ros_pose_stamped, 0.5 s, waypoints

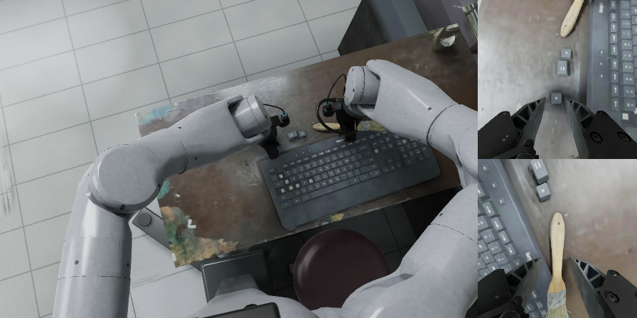R 406 -367 26, 0 0 -100, 97 -24 0, 40. L 411 -173 17, 8 -33 -94, -98 -22 -1, 31. Camera 142 -29 990, 23 -5 -97, -21 -98 0
right_pose: {position: {x: 0.4059, y: -0.3675, z: 0.0257}, orientation: {x: 0.788, y: 0.616, z: 0.002, w: 0.001}}
right_gripper: {position: 0.0402}
left_pose: {position: {x: 0.4108, y: -0.1729, z: 0.0168}, orientation: {x: 0.768, y: -0.617, z: 0.136, w: 0.105}}
left_gripper: {position: 0.0314}

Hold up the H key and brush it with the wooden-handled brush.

right_pose: {position: {x: 0.4067, y: -0.3676, z: 0.0173}, orientation: {x: 0.787, y: 0.617, z: 0.003, w: 0.001}}
right_gripper: {position: 0.0397}
left_pose: {position: {x: 0.4089, y: -0.1737, z: 0.0134}, orientation: {x: 0.767, y: -0.618, z: 0.136, w: 0.107}}
left_gripper: {position: 0.0300}
